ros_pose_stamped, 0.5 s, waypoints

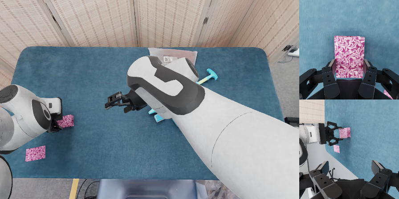R 446 107 218, -14 75 -65, 12 -64 -76, 85. L 442 412 32, 1 -2 -100, -97 -24 -1, 52. Camera 207 -26 864, 39 1 -92, 2 -100 -1
right_pose: {position: {x: 0.4455, y: 0.1066, z: 0.2179}, orientation: {x: -0.904, y: -0.087, z: 0.040, w: 0.418}}
right_gripper: {position: 0.0847}
left_pose: {position: {x: 0.4423, y: 0.4122, z: 0.0321}, orientation: {x: 0.788, y: -0.616, z: 0.012, w: 0.005}}
left_gripper: {position: 0.0524}

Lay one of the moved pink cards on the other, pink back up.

right_pose: {position: {x: 0.4455, y: 0.1066, z: 0.2179}, orientation: {x: -0.904, y: -0.081, z: 0.042, w: 0.419}}
right_gripper: {position: 0.0850}
left_pose: {position: {x: 0.4462, y: 0.4127, z: 0.0237}, orientation: {x: 0.780, y: -0.625, z: 0.003, w: 0.000}}
left_gripper: {position: 0.0124}
